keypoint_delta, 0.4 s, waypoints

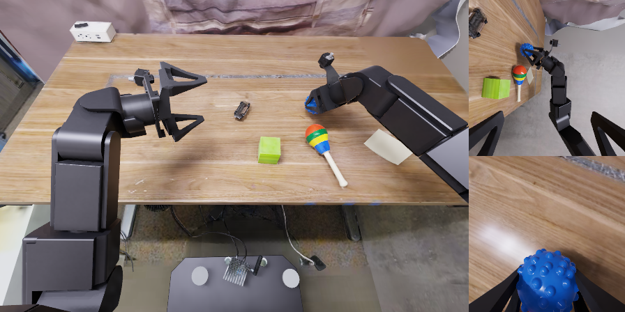R 250 460 453, -29 84 45, 88 5 47, 48. L -65 305 300, 91 17 39, 16 -99 7, 97. Base. Camera 513, 1 87 50, 100 -2 0

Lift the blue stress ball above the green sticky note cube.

R497452486503474533422471497 L500500500501496500499504500 B500500500
